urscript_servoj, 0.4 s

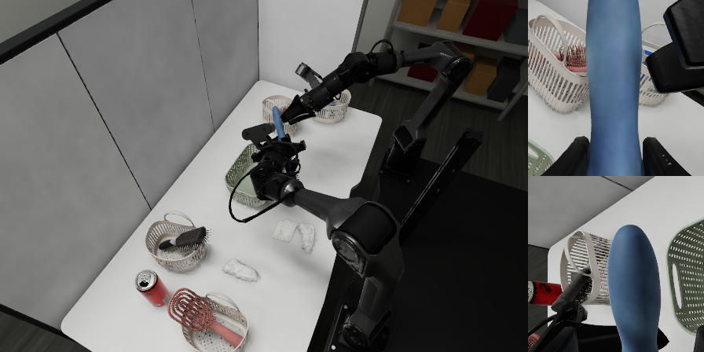R joints 38 80 -72 0 33 57, 339 -61 320, 65 49 -58, -9 -71 -70, 50. L joints -21 100 -70 -85 53 82, 340 -23 274, 17 -93 -32, -85 -30 42, 23. Camera 137 558 897, 25 -56 -79, -91 -41 0
servoj([0.6572, 1.3928, -1.2557, -0.0047, 0.5788, 0.9868]) # right
rq_move(127) # right
servoj([-0.3698, 1.7429, -1.2295, -1.4914, 0.9172, 1.4347]) # left
rq_move(195) # left

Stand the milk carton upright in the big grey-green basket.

servoj([0.5526, 1.3756, -1.4188, -0.0732, 0.7645, 0.9748]) # right
rq_move(126) # right
servoj([-0.3906, 1.7348, -1.2262, -1.4308, 0.9197, 1.4548]) # left
rq_move(255) # left
